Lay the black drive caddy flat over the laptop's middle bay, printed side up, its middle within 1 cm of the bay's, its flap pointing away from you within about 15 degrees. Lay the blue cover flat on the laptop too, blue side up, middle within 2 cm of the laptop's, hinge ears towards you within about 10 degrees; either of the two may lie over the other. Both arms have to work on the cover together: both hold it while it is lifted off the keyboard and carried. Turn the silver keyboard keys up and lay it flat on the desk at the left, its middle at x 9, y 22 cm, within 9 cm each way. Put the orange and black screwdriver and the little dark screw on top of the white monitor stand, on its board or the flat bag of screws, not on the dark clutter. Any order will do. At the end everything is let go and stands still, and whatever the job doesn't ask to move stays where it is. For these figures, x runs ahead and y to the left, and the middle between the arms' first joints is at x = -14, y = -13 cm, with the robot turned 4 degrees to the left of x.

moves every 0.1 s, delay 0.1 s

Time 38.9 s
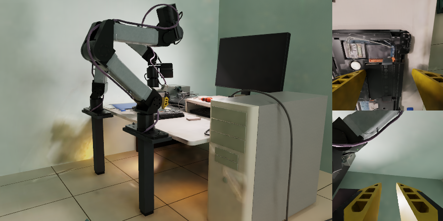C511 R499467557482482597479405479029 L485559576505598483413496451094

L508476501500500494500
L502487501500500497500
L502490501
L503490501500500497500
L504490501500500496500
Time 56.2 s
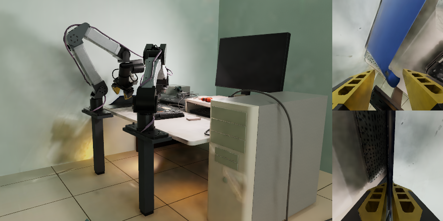C511 R472554656450543575476410536006 L439551625482586548582540459056

R500498500 L497507513505499500494
L494503508503498502500
L496498506503498502500
L496498505503499502500
L496498504503499502495
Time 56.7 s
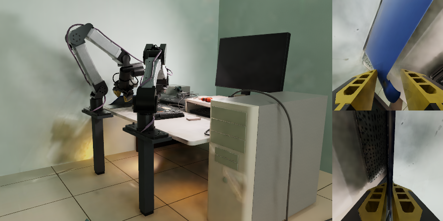C511 R472554656450543575476410536006 L439555628482584551582541461047

L496497504503499502495
L496498504502499502489
L497498503502499501489
L498499502501499501489
L500500501500499500489
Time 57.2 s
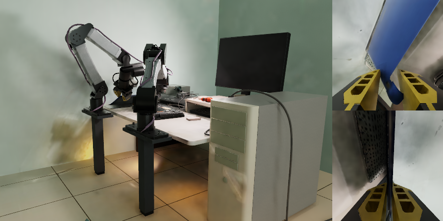C511 R472554656450543575476410536006 L438555629480582553581544462034

L500500501500499499495
L500500500500498498489
L501500500500497497495
L501500500500497497495
L501500500500497497495
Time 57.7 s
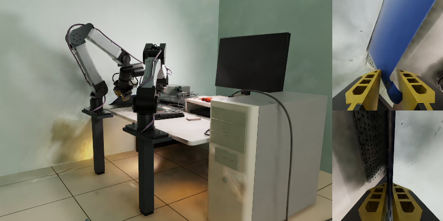C511 R472553656450543575474410535006 L437555629479582553580546461031

L501500500500497497505
L501500500500497497500
L501500500500497497500
R501499499 L500499500501497498500
R501498499500500502495 L499498499501497498500
R501495499 L499495499501497499500
R501492498501500503495 L499492498502497500500
R502488498502500503495 L499488498503497500500
R504484498503500503495 L500484499504497501500
R506480498504502504495 L501481500505498501500
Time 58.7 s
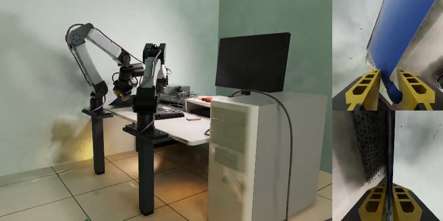C511 R471553656448543574474410534006 L437554628478582552580546462031

R508477498505502504495 L502479500506499502500
R510475497506504504495 L503478500506501502500
R511474496507506504495 L503478501507502502500
R513475493507509504495 L502479499507505502500
R514475491507511504495 L502480499507507501500
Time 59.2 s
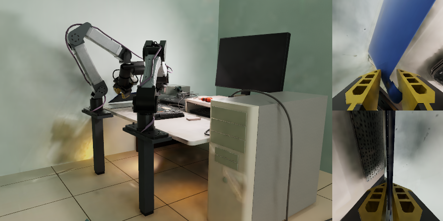C511 R471549653448541575476409533006 L437551625477582553579547461031

R515477487507514503495 L501482499507510501500
R517478485507516503495 L501484498506512501500
R518481481506519503495 L500487497506515501500
R518484479506520503495 L499490497506516501500
R518486476506522504495 L499492496506518501500
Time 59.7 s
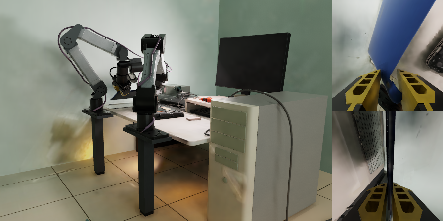C511 R475545645460539583480408534006 L438547622485581557573547451031

R518488473505524505495 L499492496505520502500
R519489470505526505495 L500492495505522503500
R519489467505527505495 L501492495505523503500
R519490465505529505495 L503492495505525502500
R519490464506530505495 L504493496505526502500
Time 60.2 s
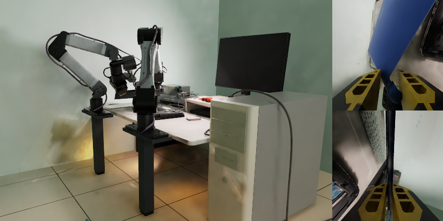C511 R479543631482538591488408537006 L437546618501580560560547435031

R519491462506531505495 L507493496505528502500
R519491461506532505495 L510493496505529502500
R519492460507532504495 L514493497506530502500
R518492460507533503495 L516493497506531501500
R518494460507533503495 L520492498506532500500
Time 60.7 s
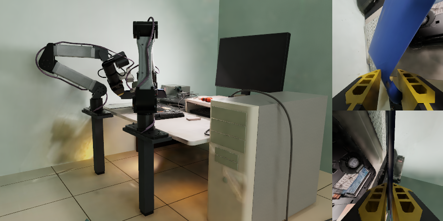C511 R482543615510539592500408539006 L438546615521580557538547421031

R518494459508534502495 L524491498507532499500
R518494459508534502495 L527491499508533498500
R518495458507535501495 L530491499508533497500
R518496458507535501495 L531490499508533497500
R518497457507535500495 L533489500509533496500
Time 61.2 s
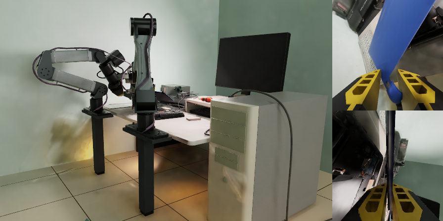C511 R483544600536539585512408537006 L442546614537579549514548413031

R517497458507534499495 L535490500509532496500
R516498459507533498495 L536491500508531496500
R515499460507532498495 L536492500508529496500
R513498463506530497495 L534492500507528495500
R512497466506527496495 L533491500507525495500
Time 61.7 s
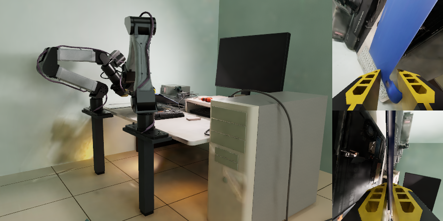C511 R485545588559539571523408531006 L449547613549578538489549413031

R511495469506526495495 L532490500507523494500
R511494471507524494495 L531490500507522495500
R510494474507522494495 L529491500507520495500
R508496478507519493495 L526494500507518496500
R507496481508517493495 L524495500507517497500
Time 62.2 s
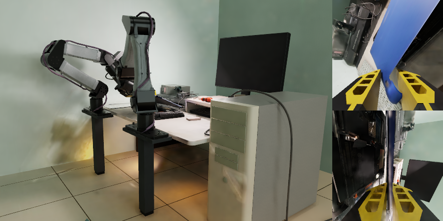C511 R487546580573541555532409526006 L457547613558577526473549417030

R506496484508515492495 L522497499507515497500
R506497487507512491495 L520500498506513498500
R505497491507509490495 L516501498506511498500
R504497494507506490495 L512503497505509499500
R503498496506504490495 L509504497505507499500
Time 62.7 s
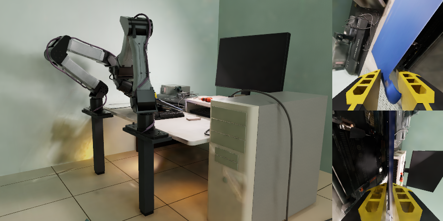C511 R487548576579542545537409520006 L463548612562575521465551421030

R502499498506503490495 L506506497504506500500
R501500499505502490495 L504507497503506501500
R500500499505501490495 L503508497503505502500
R500501499504501491495 L502509497503505502500
R500501499504501491495 L502510497502505502500
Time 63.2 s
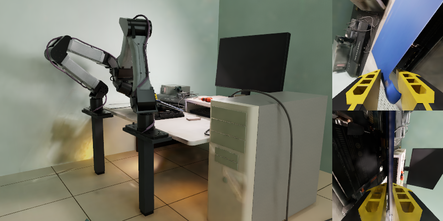C511 R488549576580540544536408518006 L464549613564573521465553423030

R500501499504500491495 L501509496502505503500
R500501499504500492495 L500509496501504503500
R499500499503500492495 L499508496501504504500
R499500499503500492495 L499508496501504504500
R499500499503500492495 L499508496501504504500
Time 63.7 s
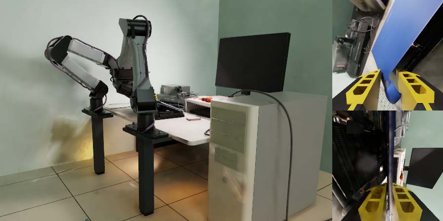C511 R488549576581539543535408518006 L465550613565573522465554423030

R499500499503500492495 L499508496501504504500
R499499499503500493495 L499507496501504503500
R499497499503500494495 L498505496501503502500
R500496499502499495495 L499503496
R500496499502499497495 L499502496
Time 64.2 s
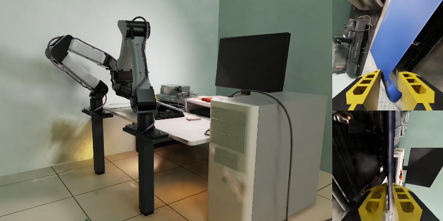C511 R488550576583535544531406516006 L465551613564574522463554425030

R500496499 L499501497
R500495501
R500495501
R500495502
R500495502
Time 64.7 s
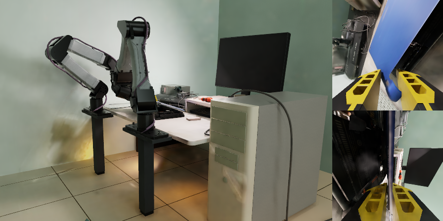C511 R488551575583533544529406516006 L464552612563575521461554425030

R500496502
R500496502
R500497502
R500497502
R500497502
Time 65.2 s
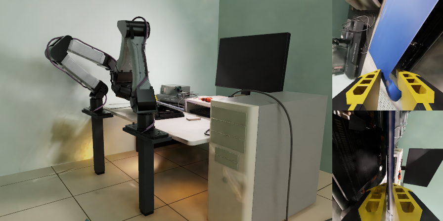C511 R488550575583532545528405517006 L464552612563575521461554425030

R500498502
R500498502
R500498502
R500499501
R499499502 L502499500500501500540
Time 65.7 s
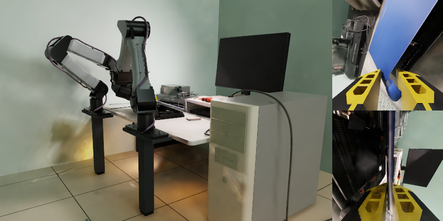C511 R488550575583532545527405518006 L464552612563575521461554425030

L501499500500501500540
L501499501501500500537
R501502498497501499495 L500498503502500500515
R501503497496500498495 L500499503502500500508
R501502498495500498495 L500499503
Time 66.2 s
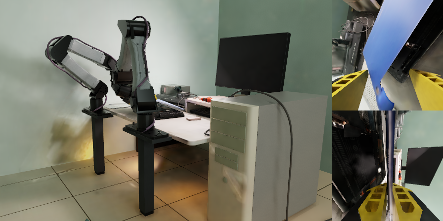C511 R488549576583532546530405511006 L464552611564575519461553424084

R501503498495500498495 L500499503
R501503498496500498495 L500499503
R501503498497500498495 L500499502
R501504499 L500499502
R501504499 L499486502
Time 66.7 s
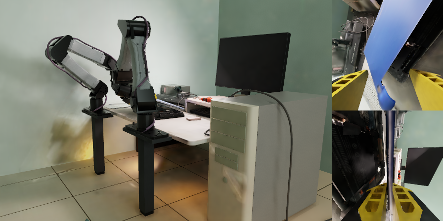C511 R488549576583532545529405513006 L464552611564575519460553425084

R500503499 L498473501
R500502499498500500509 L497461502
R500502500 L497457504
R499503500499500502514 L499467516498497502500
R499504499498500504508 L502478527495495503500
